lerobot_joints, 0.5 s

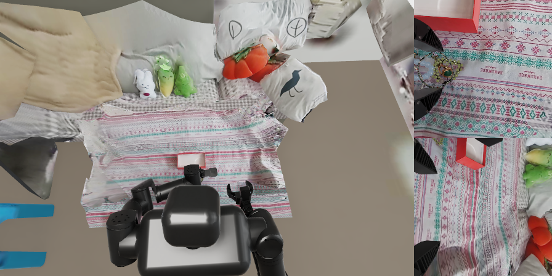R joints 47 -10 2 -117 -5 9 3, 277 -230 165, 83 12 -54, 14 -99 -1, 94. L joints -34 10 -81 -81 -14 72 -40, 326 2 50, 7 -4 -100, -99 -9 -7, 57. Camera 17 -37 1486, 38 -2 -92, -5 -100 0
{"right_j1.pos": 46.6, "right_j2.pos": -10.4, "right_j3.pos": 1.8, "right_j4.pos": -116.6, "right_j5.pos": -5.2, "right_j6.pos": 8.6, "right_j7.pos": 2.7, "right_grip.pos": 100, "left_j1.pos": -34.3, "left_j2.pos": 10.2, "left_j3.pos": -81.0, "left_j4.pos": -81.4, "left_j5.pos": -13.6, "left_j6.pos": 71.5, "left_j7.pos": -39.6, "left_grip.pos": 60}

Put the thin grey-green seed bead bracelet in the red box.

{"right_j1.pos": 46.6, "right_j2.pos": -10.4, "right_j3.pos": 1.8, "right_j4.pos": -116.6, "right_j5.pos": -5.2, "right_j6.pos": 8.6, "right_j7.pos": 2.7, "right_grip.pos": 100, "left_j1.pos": -33.9, "left_j2.pos": 11.3, "left_j3.pos": -77.3, "left_j4.pos": -86.7, "left_j5.pos": -13.4, "left_j6.pos": 77.3, "left_j7.pos": -39.4, "left_grip.pos": 54}
